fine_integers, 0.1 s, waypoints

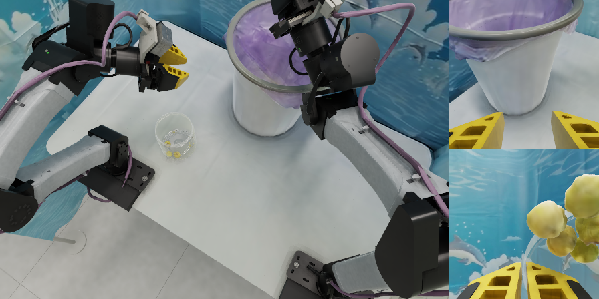R 331 57 463, 44 75 49, 86 -51 2, 3. L 206 198 278, 58 -73 -37, -78 -62 -1, 37. Camera -99 -69 758, 35 18 -92, 49 -87 1
33066,5698,46300,-10885,-6414,-18840,317,20618,19753,27820,20370,-9928,13846,3651

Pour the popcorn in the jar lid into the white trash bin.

33620,5271,46200,-10886,-5918,-19149,0,20528,19683,27778,20392,-9887,13767,3666
